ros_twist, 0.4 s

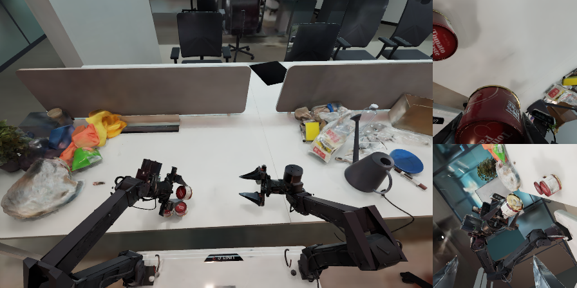R 249 -82 182, 11 99 -8, -51 -2 -86, 70. L 244 144 149, 28 -57 -78, 82 -28 49, 52. Camera -98 33 835, 65 -3 -76, -3 -100 1

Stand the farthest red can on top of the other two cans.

right_twist: {linear: {x: 0.000, y: 0.000, z: 0.000}, angular: {x: 0.00, y: 0.00, z: 0.00}}
right_gripper: {position: 0.071}
left_twist: {linear: {x: -0.006, y: 0.058, z: -0.037}, angular: {x: 0.49, y: 0.70, z: 0.87}}
left_gripper: {position: 0.011}
